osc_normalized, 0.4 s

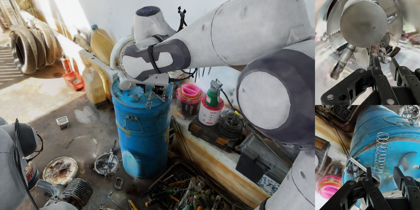R 573 -4 612, 21 -4 -98, 15 99 -1, 40. L 533 738 113, 12 26 -96, -63 76 13, 22. Camera -110 5 1150, 74 -4 -67, -3 -100 2

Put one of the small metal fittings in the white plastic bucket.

[0.000, 0.000, 0.000, 0.000, 0.000, 0.000, 0.09, -0.003, -0.004, -0.006, 0.000, 0.000, 0.000, 1.00]
